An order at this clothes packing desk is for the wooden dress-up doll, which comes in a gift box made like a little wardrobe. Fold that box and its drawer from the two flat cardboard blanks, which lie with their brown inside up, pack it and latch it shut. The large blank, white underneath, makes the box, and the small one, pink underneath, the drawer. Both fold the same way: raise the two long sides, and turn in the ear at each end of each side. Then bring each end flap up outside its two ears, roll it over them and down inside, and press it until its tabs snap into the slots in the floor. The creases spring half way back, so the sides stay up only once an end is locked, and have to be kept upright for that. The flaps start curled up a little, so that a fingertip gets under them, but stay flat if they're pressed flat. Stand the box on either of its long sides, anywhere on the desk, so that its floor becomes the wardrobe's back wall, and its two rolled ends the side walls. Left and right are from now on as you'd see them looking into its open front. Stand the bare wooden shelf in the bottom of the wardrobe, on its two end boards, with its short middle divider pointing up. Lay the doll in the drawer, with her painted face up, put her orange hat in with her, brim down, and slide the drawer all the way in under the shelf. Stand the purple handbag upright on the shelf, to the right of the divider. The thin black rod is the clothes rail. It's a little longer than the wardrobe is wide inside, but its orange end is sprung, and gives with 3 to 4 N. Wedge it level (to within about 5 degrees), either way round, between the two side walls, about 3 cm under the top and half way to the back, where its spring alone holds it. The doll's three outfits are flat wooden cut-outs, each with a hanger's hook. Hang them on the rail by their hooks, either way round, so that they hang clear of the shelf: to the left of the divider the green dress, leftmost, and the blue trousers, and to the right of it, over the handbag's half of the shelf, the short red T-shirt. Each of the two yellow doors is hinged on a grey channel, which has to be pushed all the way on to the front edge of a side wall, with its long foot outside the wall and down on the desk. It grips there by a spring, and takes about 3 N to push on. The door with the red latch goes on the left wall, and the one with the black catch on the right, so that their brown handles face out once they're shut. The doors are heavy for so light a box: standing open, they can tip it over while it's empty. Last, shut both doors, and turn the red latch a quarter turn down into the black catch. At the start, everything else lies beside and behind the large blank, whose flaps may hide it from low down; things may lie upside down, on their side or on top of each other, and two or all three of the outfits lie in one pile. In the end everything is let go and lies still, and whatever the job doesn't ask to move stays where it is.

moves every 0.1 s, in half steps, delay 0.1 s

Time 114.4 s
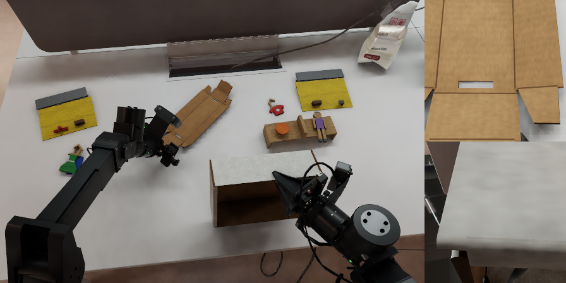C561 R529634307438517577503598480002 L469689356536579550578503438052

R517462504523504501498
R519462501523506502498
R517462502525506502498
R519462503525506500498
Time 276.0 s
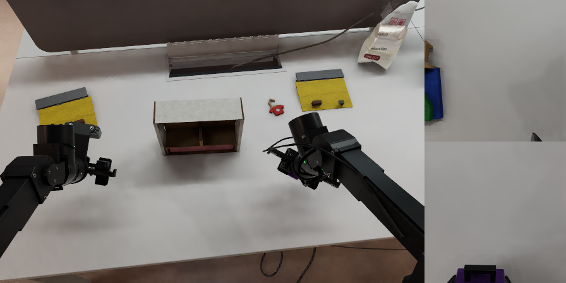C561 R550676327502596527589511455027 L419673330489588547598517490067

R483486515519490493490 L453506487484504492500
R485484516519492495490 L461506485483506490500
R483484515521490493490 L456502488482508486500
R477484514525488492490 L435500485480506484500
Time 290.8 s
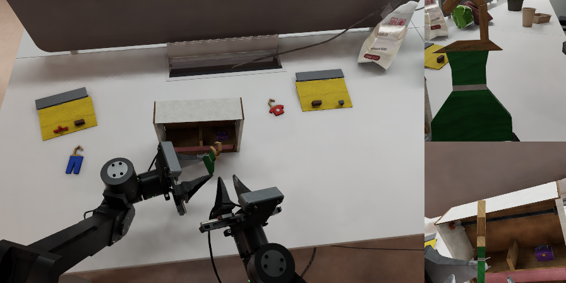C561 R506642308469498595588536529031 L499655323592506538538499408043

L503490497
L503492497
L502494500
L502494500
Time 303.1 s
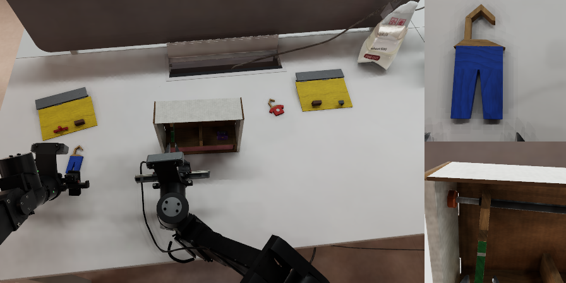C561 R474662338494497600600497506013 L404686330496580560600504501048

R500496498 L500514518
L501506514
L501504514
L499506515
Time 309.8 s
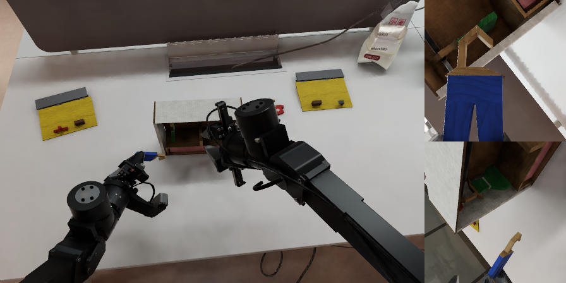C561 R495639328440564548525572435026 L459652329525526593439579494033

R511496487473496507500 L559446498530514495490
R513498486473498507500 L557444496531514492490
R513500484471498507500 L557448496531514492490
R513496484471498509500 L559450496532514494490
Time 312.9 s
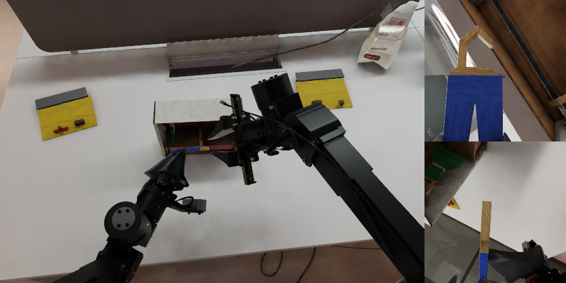C561 R498639325431570519519542411026 L483642327541493591445578531033

R476516512
R481518513
R484514510
R486510510
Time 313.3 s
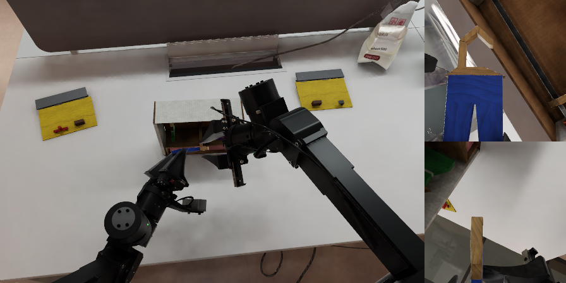C561 R494643326431570518518540410026 L483642327541493591445578531033

R488510509
R488512509
R488510509
R486508510
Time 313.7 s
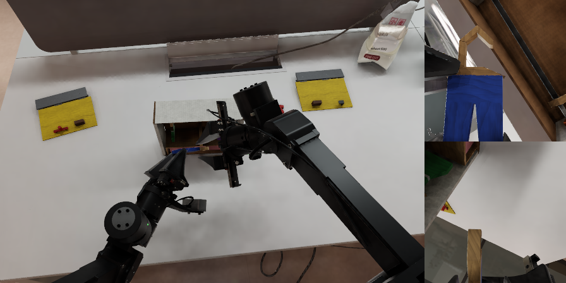C561 R492645326431570517518540410026 L483642327541493591445578531033

R490504509
R495500505
R498496507
R498498507
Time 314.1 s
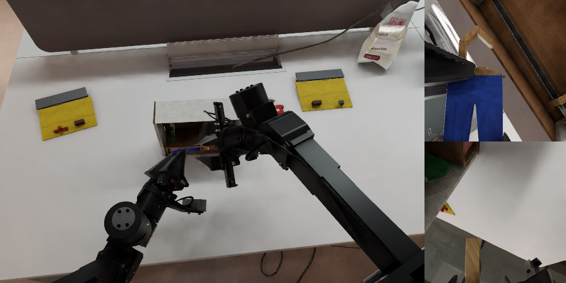C561 R491647326431570517518540410026 L483642327541493591445578531033

R497498505
R499498504502502500473
R499498504502502500473
R499500502500502500487
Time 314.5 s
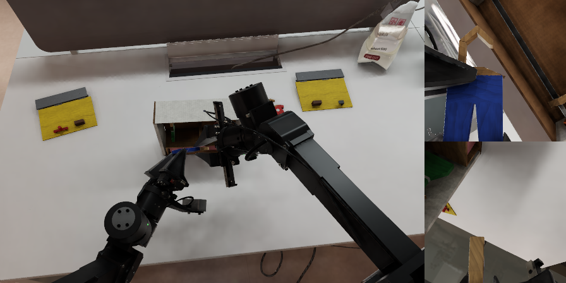C561 R490646327431570519517541410010 L483642327541493591445578531033

R498500500500500500494
R498500500500500500494
R500500500500500500494
hold
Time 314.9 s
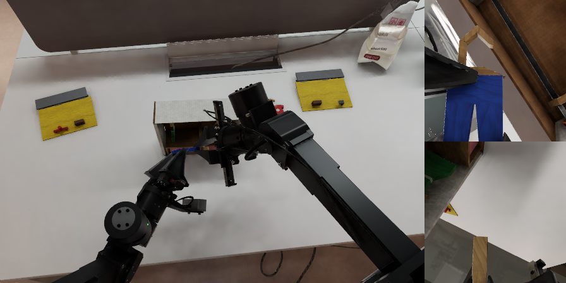C561 R490646327431570519517541410006 L483642327541493591445578531033

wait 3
L500500500500500500519
L500500500500500500519
L500500500500500500515
hold
hold
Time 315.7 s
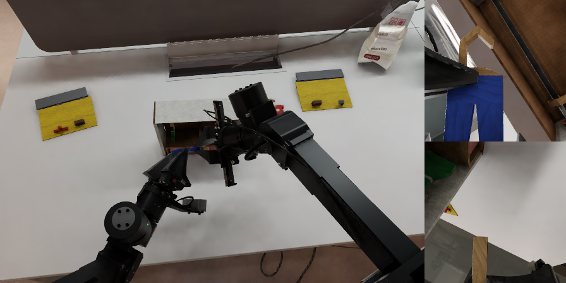C561 R490646327431570519517541410006 L483642327541493591445578531050

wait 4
L487502472
L474504445
L469504432
L469504432
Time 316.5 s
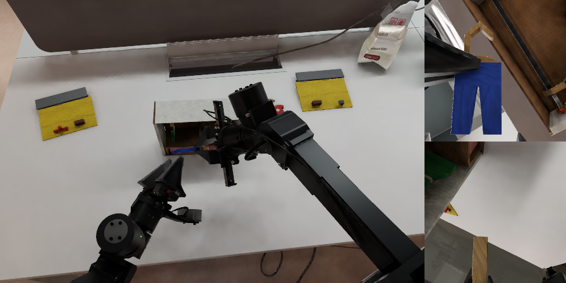C561 R490646327431570519517541410006 L480642320541493591445578531050

R497504503513502493494 L470500462494508501500
R495508503528502487494 L471496491488516503500
R493504506537502485494 L470502503481522505500
R490494511542502486494 L472510503476524504500
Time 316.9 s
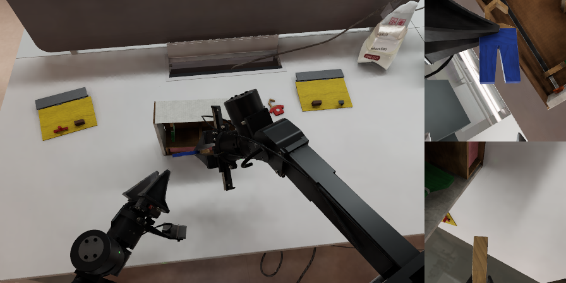C561 R490650327436573525518546413006 L474640313547495588447578532050

R493496514542504486494 L475510500475526500500
R495498514542506486494 L477510499475526498500
R493496514542506486494 L487512499456514464500
R493494514544506485494 L497514497437502427500
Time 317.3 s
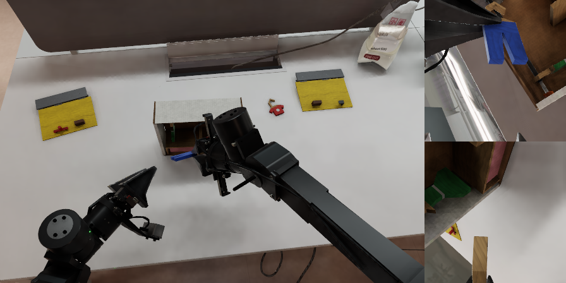C561 R489652327443571541522561424006 L470639314558504582451582530050

R493494514544508485494 L503512497423494408500
R493494514542508486494 L500508498422490402500
R497488513546484470494 L500508500422490400500
R500484510550460453494 L500508500422488400500
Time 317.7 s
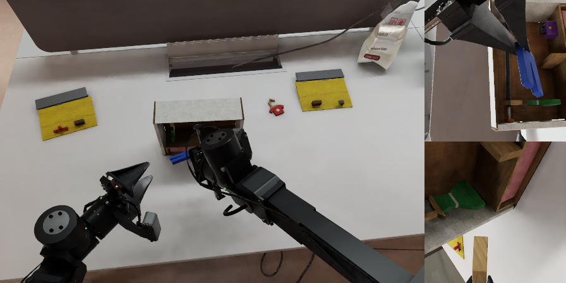C561 R487654328452564560530576443006 L469639314558507581505599487050

R502484508553448439494 L500508500422488400500
R501486504552444436494 L498508500422488400500
R501488504552442434494 L498506500422490400500
R500488502552440434494 L498506500422490400500
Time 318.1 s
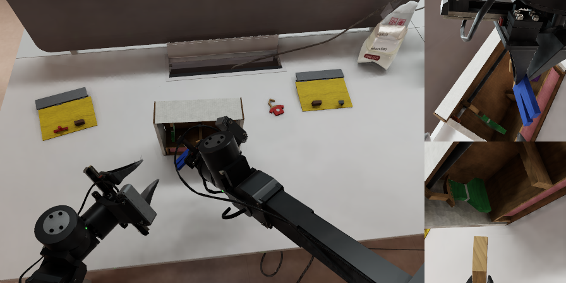C561 R487653329454562563569570481006 L468640314556510582561562451050

R500488502552440434494 L488504501440500434500
R500488502552442434494 L476502504459512467500
R499492504546468452494 L470500503471520484500
R496496507540494471494 L473504499472524488500
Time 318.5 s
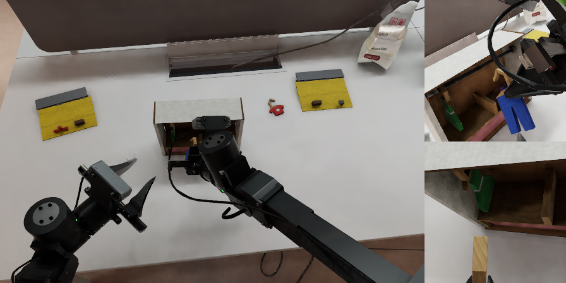C561 R487653329455562564588541523007 L466639315559514579577520439050

R492496508537508485494 L474506496474524488500
R492494510536512489494 L476510496474522488500
R497492511525510492494 L487512497481516490500
R496498509525510492494 L497512497488508495500
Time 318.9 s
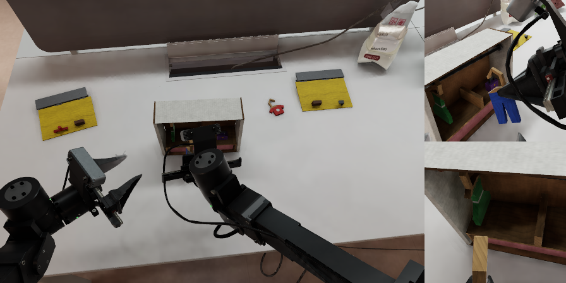C561 R486654329464552577593520531007 L460637316571518568569505427050

R496500509529514491494 L501510498493504498500
R494504510533518490494 L501508498
R494504508533520490494 L501508498
R496502509533522492494 L500510498
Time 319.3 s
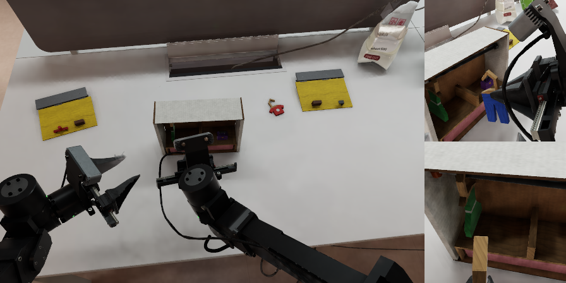C561 R485656330473540588596509525007 L460638315573519566567502426050

R496500509531524492494 L500508500
R500496506521516495494 L500504500
R500496506519516495494
R498494509524522496494
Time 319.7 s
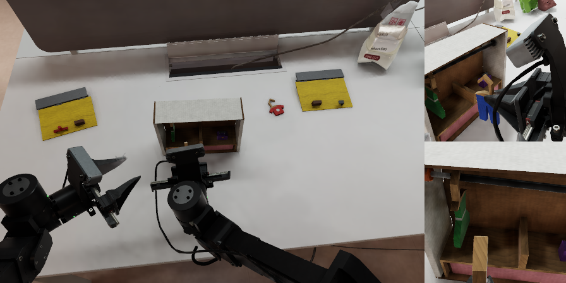C561 R484658331485527595599500515007 L460639315573519565567500425050

R497500505517518496494
R500494502510508498494
R503486503505502503494
R503488503
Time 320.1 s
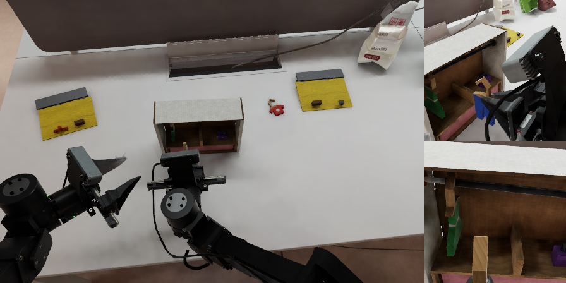C561 R483659332493519598600497508007 L460639315573519565567500425050

R500492502
R500492502
R500492502
R500494502
R500496502
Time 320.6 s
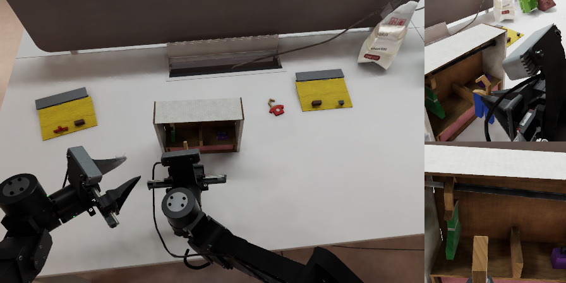C561 R483659332493519598600497507007 L460639315573519565567500425050

R500496500
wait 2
R500498518
R498496535498502500494
R499504546
R499520546493500496494
R495522545493498496494
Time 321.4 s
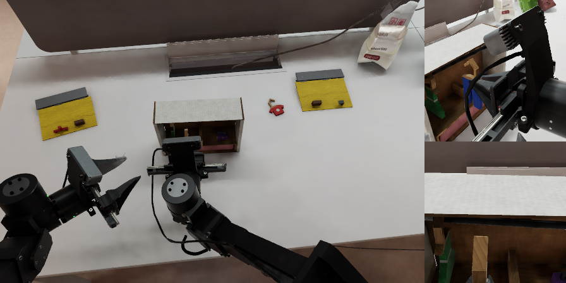C561 R483655338495517598600500505007 L460639315573519565567500425050

R494518541493498496494
R496516526493498496494
R496516509495498497494
R496516501
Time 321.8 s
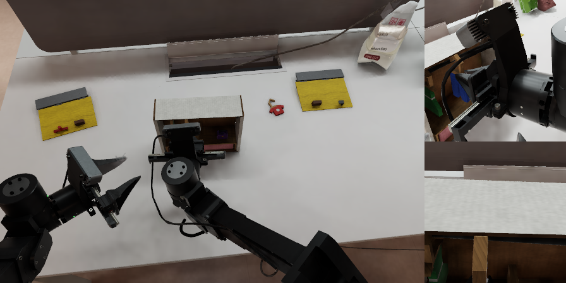C561 R483656346496520598600498504007 L460639315573519565567500425050

R496516507
R495512514
R496510517
R497510519
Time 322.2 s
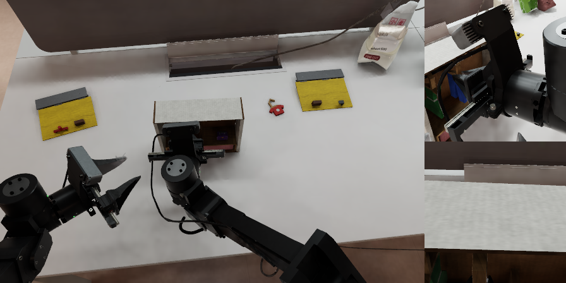C561 R483657347496520598600498505007 L460639315573519565567500425050

R496512517
R498512517
R497512513
R498510507
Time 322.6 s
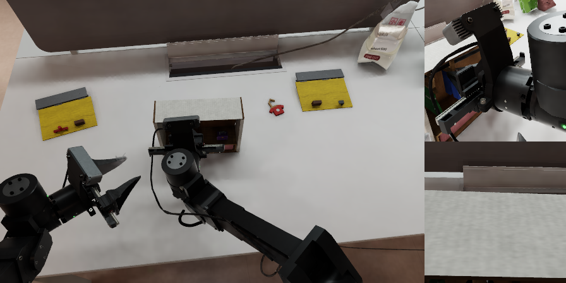C561 R483657351496520598600498505007 L460639315573519565567500425050

R496510501
R496514499
R496518501
R496522501
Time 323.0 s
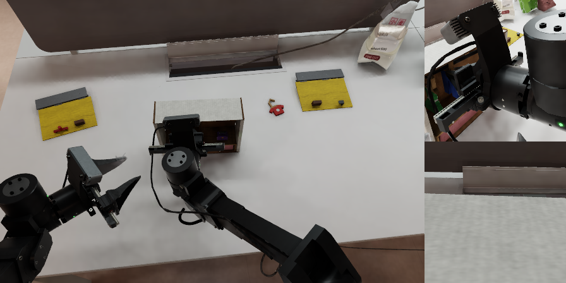C561 R483657351496520598600498505007 L460639315573519565567500425050

R498524499
R498518499
R498514499
R498514499
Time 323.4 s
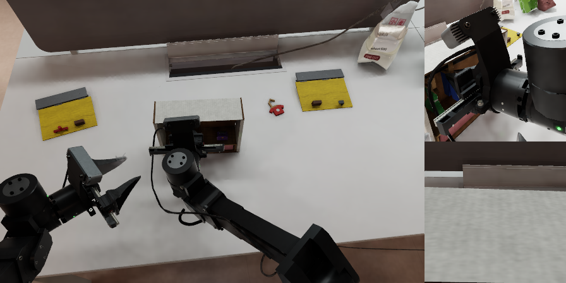C561 R483658351496520598600499505007 L460639315573519565567500425050

R498516499
R498516499497498497514
R498512499498498499507
R498508500
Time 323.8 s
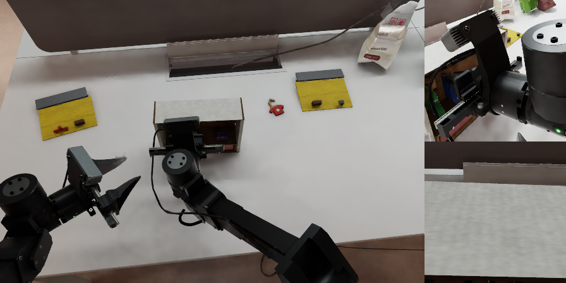C561 R483659351496520598600498505008 L460639315573519565567500425050

R500506500
hold
hold
hold
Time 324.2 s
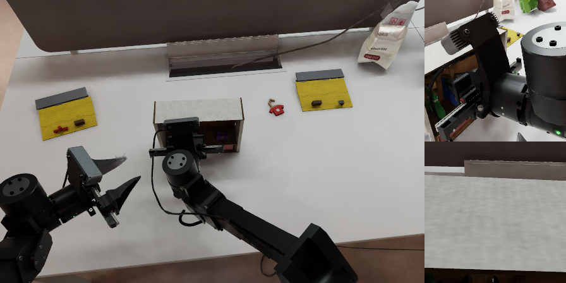C561 R482660351495521598600498506013 L460639315573519565567500425050

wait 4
R501496479
R502492460
R500478440
R499462428505502505500
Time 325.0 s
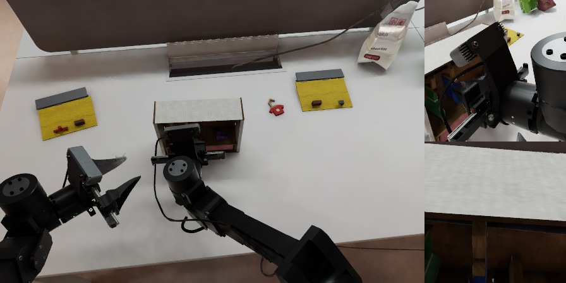C561 R483663346495524597600495507013 L460639315573519565567500425050

R528474448500500502507
R559490473495496497507
R574498490492496494500
R575498494492494492506
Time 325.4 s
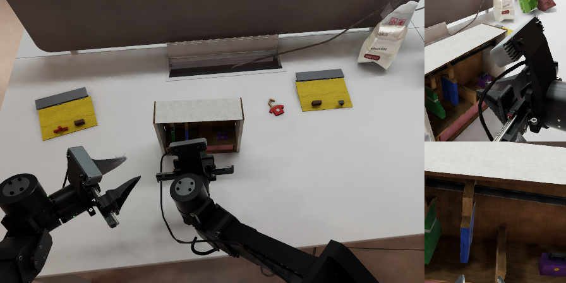C561 R490661337494527596599493509019 L460639315573519565567500425050

R567498487492492492505
R562500485492490492500
R567504496490490492505
R569506503488490493505
